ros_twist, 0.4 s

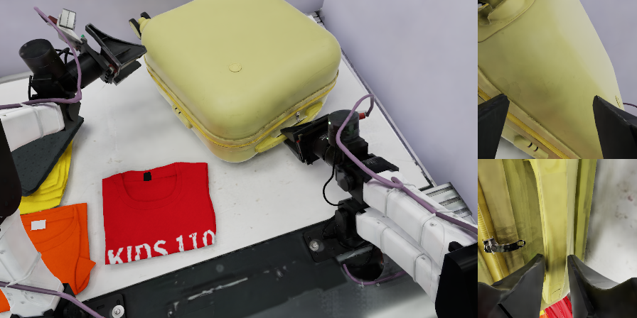R 258 -254 75, 85 8 -52, -50 -17 -85, 22. L 493 47 212, 53 -85 -1, -48 -31 82, 90. Camera -117 -8 719, 47 -15 -87, -31 -95 -1

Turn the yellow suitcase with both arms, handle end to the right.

right_twist: {linear: {x: 0.000, y: 0.000, z: 0.000}, angular: {x: 0.00, y: 0.00, z: 0.00}}
right_gripper: {position: 0.000}
left_twist: {linear: {x: 0.101, y: 0.012, z: 0.008}, angular: {x: -0.38, y: 0.39, z: 0.06}}
left_gripper: {position: 0.091}
